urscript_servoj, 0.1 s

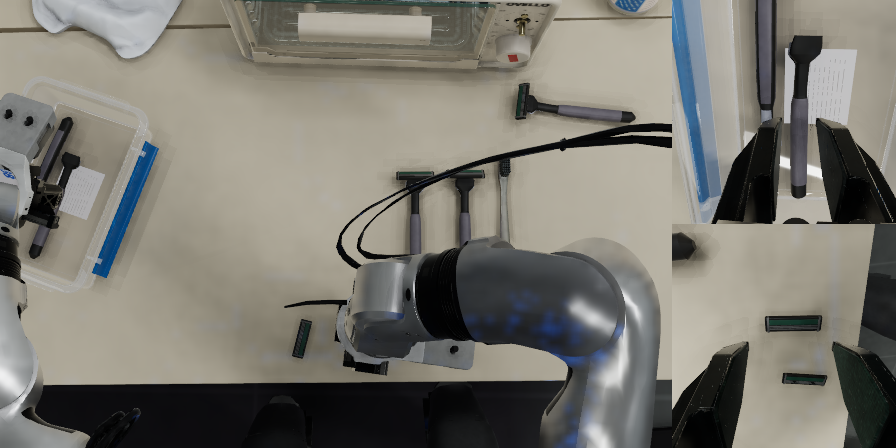R joints -123 -29 110 -17 -59 -48 12, 182 -2 40, 0 9 -100, -99 16 1, 47. L joints -91 66 -94 50 -56 53 -48, 327 318 38, 18 -6 -98, -35 -94 0, 20. Camera 150 -6 842, 17 4 -99, -2 -100 -4
servoj([-2.1490, -0.4982, 1.9124, -0.2917, -1.0236, -0.8452, 0.2089]) # right
rq_move(110) # right
servoj([-1.5889, 1.1451, -1.6394, 0.8713, -0.9773, 0.9281, -0.8458]) # left
rq_move(194) # left

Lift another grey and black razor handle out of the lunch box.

servoj([-2.1507, -0.4808, 1.9109, -0.2826, -1.0429, -0.8597, 0.1903]) # right
rq_move(106) # right
servoj([-1.5889, 1.1555, -1.6325, 0.8621, -0.9883, 0.9299, -0.8388]) # left
rq_move(197) # left
